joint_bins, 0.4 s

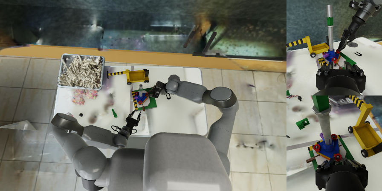R joints 17 67 -98 70 69 -11 -21, 515 12 94, 9 50 -86, 98 -18 0, 24. L joints 14 -44 95 -107 -52 -28 -62, 360 83 145, 84 -33 -43, -37 -93 0, 37. Camera 70 47 1388, 32 0 -95, 5 -100 1

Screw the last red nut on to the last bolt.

120 118 142 152 158 106 180 0 128 128 128 128 128 128 128 107
